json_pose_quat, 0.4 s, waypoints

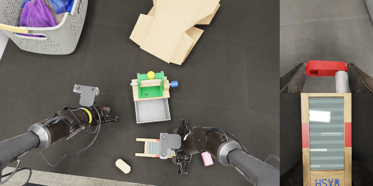R 223 -110 17, 0 27 -96, 100 4 1, 60. L 309 148 64, 43 -17 -89, -10 -98 14, 51. Camera 85 -12 854, 36 4 -93, 12 -99 0
{"right": {"position": [0.223, -0.110, 0.017], "rotation": [0.094, -0.688, -0.713, -0.095], "gripper": 0.060}, "left": {"position": [0.309, 0.148, 0.064], "rotation": [0.081, 0.971, -0.033, 0.224], "gripper": 0.051}}

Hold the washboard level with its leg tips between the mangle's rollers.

{"right": {"position": [0.220, -0.113, 0.013], "rotation": [0.094, -0.689, -0.713, -0.089], "gripper": 0.049}, "left": {"position": [0.336, 0.131, 0.084], "rotation": [0.130, 0.870, -0.298, 0.370], "gripper": 0.040}}
